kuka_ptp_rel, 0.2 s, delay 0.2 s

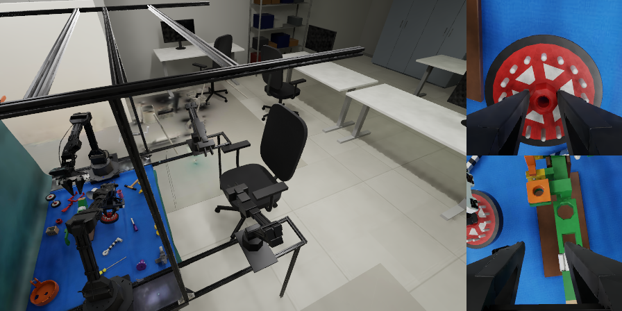R joints -14 -15 29 7 37 -5, 83 -80 236, 8 62 -78, 97 -21 -7, 30. L joints -12 25 -1 19 62 -19, -34 6 88, 31 -5 -95, -95 0 -31, 21. Camera -346 1033 1182, -32 -70 -63, -91 42 0

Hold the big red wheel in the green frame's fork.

R: PTP_REL {A1 -0.22, A2 4.78, A3 -6.90, A4 4.00, A5 5.09, A6 -2.10}
R: GRIP(29.4)
L: PTP_REL {A1 -1.38, A2 -0.60, A3 1.47, A4 4.17, A5 1.81, A6 -5.07}
L: GRIP(0.0)
